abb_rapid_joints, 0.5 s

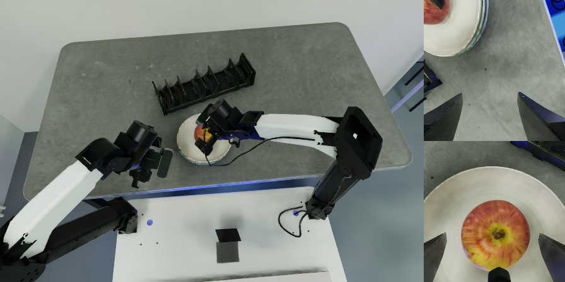R joints 53 94 60 -17 1 0, 264 36 83, 37 48 -79, 79 -61 -1, 91. L joints -43 48 50 -66 -11 72, 162 198 151, 42 -15 -90, -82 36 -44, 54. Camera -157 38 831, 46 -2 -89, -7 -100 -1
T_ROB_R: MoveAbsJ [53.5,94.5,60.0,-16.8,1.3,-0.1], vmax, fine, tool0;
T_ROB_R: g_MoveTo 91.1;
T_ROB_L: MoveAbsJ [-43.4,47.6,49.5,-66.4,-10.7,72.3], vmax, fine, tool0;
T_ROB_L: g_MoveTo 53.5;

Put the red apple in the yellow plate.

T_ROB_R: MoveAbsJ [51.1,77.8,55.9,-30.4,-0.1,-2.0], vmax, fine, tool0;
T_ROB_R: g_MoveTo 93.8;
T_ROB_L: g_MoveTo 54.2;
